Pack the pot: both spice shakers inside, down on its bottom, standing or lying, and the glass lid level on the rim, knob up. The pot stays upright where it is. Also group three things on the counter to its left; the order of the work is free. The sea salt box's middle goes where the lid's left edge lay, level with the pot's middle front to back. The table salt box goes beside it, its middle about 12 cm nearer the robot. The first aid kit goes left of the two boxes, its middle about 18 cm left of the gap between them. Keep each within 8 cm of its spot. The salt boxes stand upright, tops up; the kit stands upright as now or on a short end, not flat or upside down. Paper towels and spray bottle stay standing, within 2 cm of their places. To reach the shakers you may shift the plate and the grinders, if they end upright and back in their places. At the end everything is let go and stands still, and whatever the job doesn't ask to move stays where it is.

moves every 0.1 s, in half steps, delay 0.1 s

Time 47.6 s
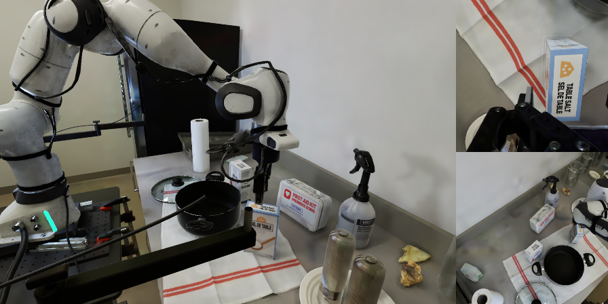C521 R521594395495600497532504595077e415481412

R511510504507500493500
R511510504507500493500
R509510505507498493500
R505510503505498495500
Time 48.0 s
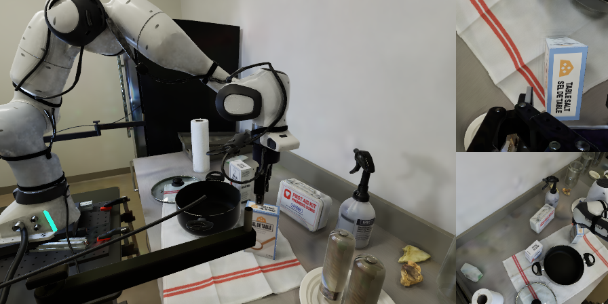C521 R522594395497600498533502594077e415482412

R500508502
R496506503
R494504503
R494500503
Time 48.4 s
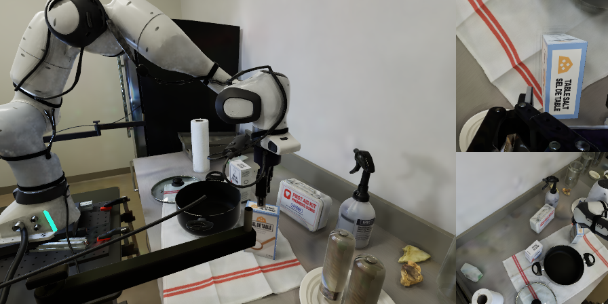C521 R523596395498600500532501595077e415482411

R494498503
R496496501
R496496501
R496496501
R496496501
R496494501
R496494501
R498496500
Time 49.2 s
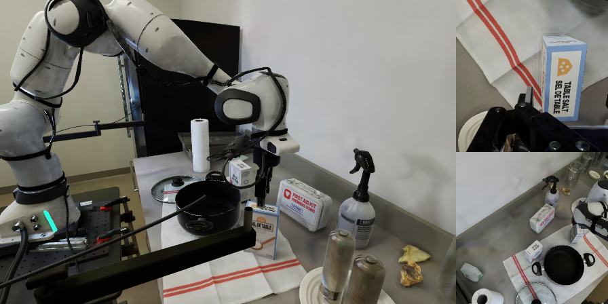C521 R522596395498600500532500595077e415482411

hold
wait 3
R502526498498502500500
R503552495498504498500
R503574495
